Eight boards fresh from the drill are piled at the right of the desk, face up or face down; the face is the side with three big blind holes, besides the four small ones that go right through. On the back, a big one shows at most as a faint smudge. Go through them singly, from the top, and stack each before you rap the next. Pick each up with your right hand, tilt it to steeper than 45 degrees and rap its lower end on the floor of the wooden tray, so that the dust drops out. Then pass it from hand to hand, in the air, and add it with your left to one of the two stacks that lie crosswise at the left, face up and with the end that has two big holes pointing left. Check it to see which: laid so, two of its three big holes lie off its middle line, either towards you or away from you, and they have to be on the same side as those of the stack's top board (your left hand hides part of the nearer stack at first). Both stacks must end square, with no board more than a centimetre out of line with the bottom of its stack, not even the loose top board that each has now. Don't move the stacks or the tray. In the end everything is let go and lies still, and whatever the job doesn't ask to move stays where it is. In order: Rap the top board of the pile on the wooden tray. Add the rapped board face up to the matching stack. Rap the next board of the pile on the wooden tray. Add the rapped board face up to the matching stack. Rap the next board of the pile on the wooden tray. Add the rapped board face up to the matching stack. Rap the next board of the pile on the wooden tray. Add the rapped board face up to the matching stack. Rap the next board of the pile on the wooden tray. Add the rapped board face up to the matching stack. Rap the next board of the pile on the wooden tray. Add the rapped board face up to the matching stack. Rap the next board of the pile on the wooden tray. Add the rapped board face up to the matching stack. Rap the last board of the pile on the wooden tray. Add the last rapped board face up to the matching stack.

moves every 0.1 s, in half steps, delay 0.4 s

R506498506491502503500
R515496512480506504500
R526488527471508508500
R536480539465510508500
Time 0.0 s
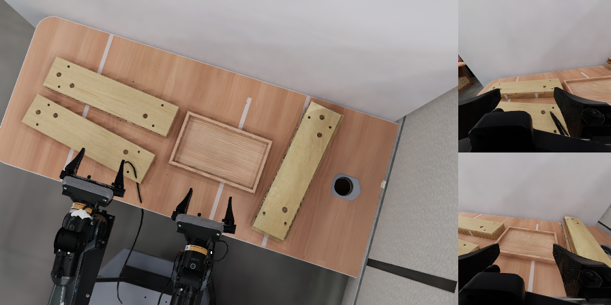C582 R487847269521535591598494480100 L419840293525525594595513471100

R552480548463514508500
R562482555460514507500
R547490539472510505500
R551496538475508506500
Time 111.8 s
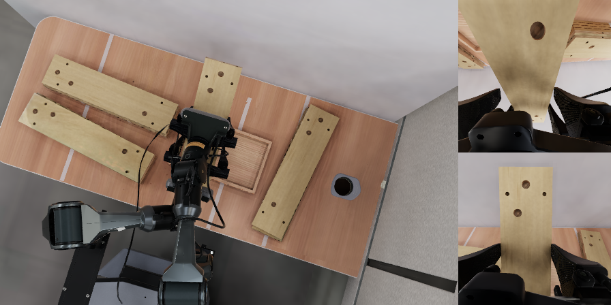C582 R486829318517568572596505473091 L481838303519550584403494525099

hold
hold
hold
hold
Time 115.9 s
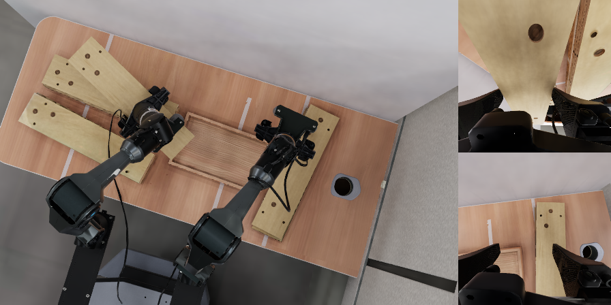C582 R538855308516594530590498457098 L434853328463583542433508426091

R518538471489500512500 L469518514491480492490
R514534472489500512500 L475516513491482492490
R511530475491502511500 L478514511492484494490
R502522480492502509500 L488508508494492496490
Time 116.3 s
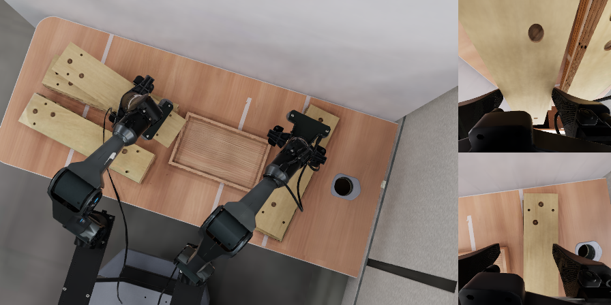C582 R545862304514596524590498456098 L426857332461587530446505416091

R498520482492502509500 L492506507497494497490
R498520482492500509500 L494506506497494497490
R499520479492500509500 L492508507497492497490
R501522477492500509500 L489510506495490497490
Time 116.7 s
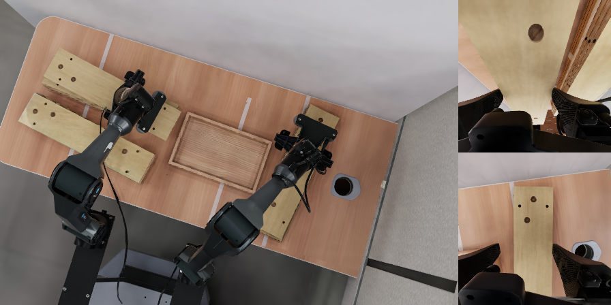C582 R549866302512597520590498456098 L421860334461589522455502411091

R499520479493502511500 L489510506495490497490
R498518480493502511500 L493508504497492497490
R494516483494500508500 L497504505
R491512484494500508500 L501500504
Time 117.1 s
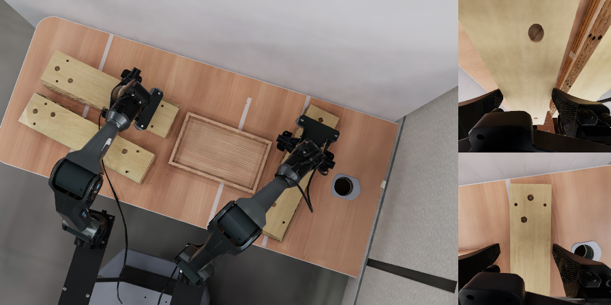C582 R551868301511597519590499456099 L419861334461590519459501409091

R489510487494500508500 L505500503
R489510487494500508500 L505498503
R489512487494500508500 L505498503
R489510487496502508500 L505498503
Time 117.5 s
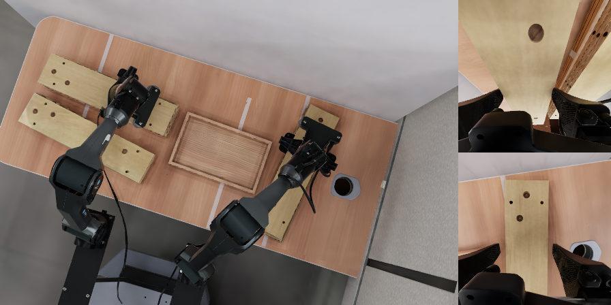C582 R552869300510598518590499456099 L418863334460591516462500407091

R492508488496502506500 L505500503
R493506492
R494506494
R495504497
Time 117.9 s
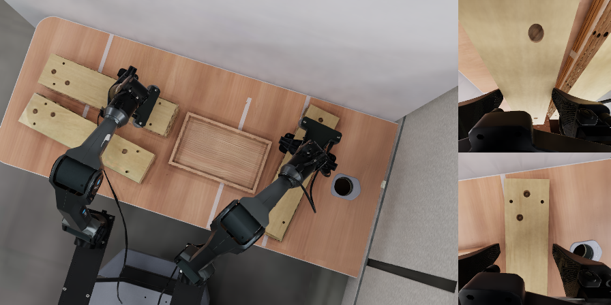C582 R552869299509598517590499456099 L418862335461591516463500407091

R497504499
hold
hold
hold
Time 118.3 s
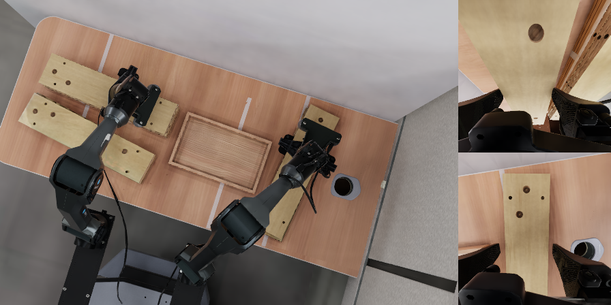C582 R551870298508598516590500456099 L418863335461591516463500407091

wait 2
R500506500502500499500 L503506501
R501512502 L504514501499500498490
R503516503 L503520501
R506518504 L501522504
R508518504 L501518502
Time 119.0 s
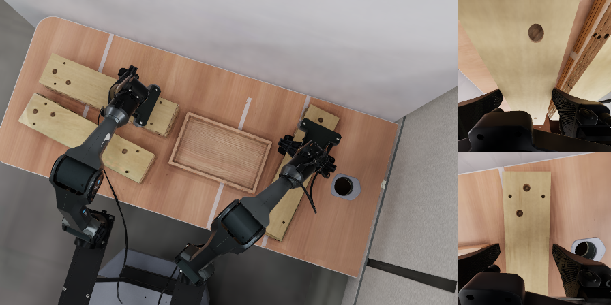C582 R551870298507599515590501456099 L418863335461591515463500407091

R508518504 L499514498
R508510506 L499510496
R506504506 L499508498
R506500504 L497506499
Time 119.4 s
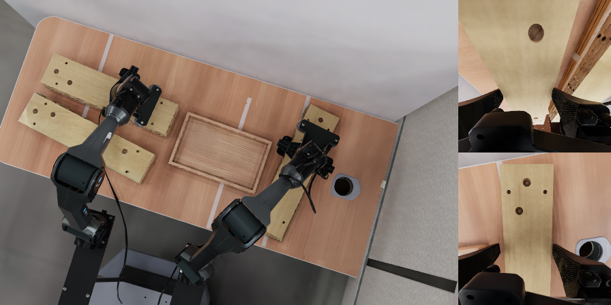C582 R550873298506599515589501455099 L419865335462591515462500407091

R506498504 L497506499
R506498504 L497506499
R506498504
R506498504504498499460 L500500500501500502514
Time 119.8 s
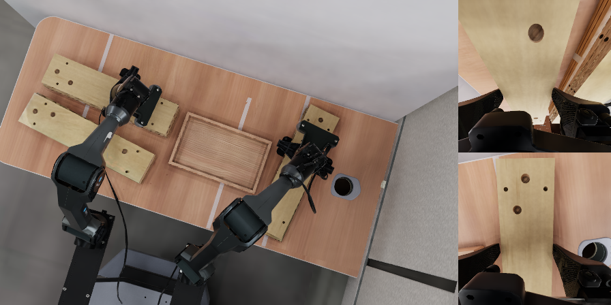C582 R550875298506599515589501455099 L419865335462591515462500407091

R503498503502498499460 L500500500501500502509
R503498501502498499460 L500500500501500502508
R503498501502498499460
R501490502502498499460 L499492498
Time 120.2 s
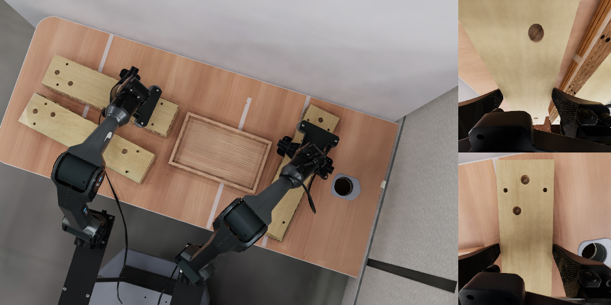C582 R551875298507599516589501455095 L419866335462591515462500407091

R501482502 L499486498
R501460502 L499462498
R503438501 L499438498502500499500
R503440501 L502446499
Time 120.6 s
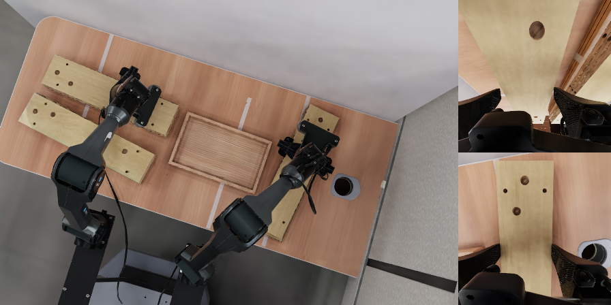C582 R551875298506598516589502455091 L418866335462591516463500407099

R503454501 L503468497
R502472499 L503488497
R499480498 L505492496
R499482498 L506492498
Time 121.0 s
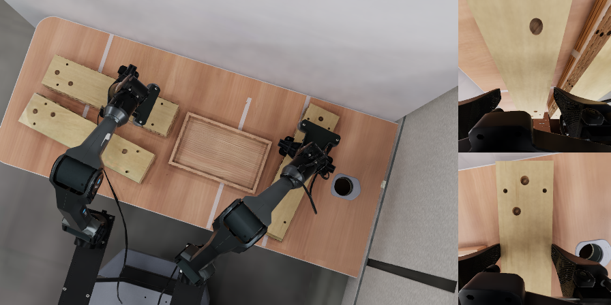C582 R551872298506598517590502456091 L418861336461590517463501407099

R500482500 L504492499
R502484499 L504494499
R502488499 L504496499
R502494499
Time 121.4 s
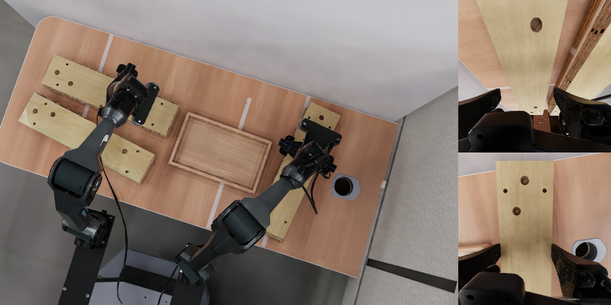C582 R551870298506598517590502456091 L418859336461590517463501407099

hold
hold
hold
R487482498505500496490 L505496496502506499500
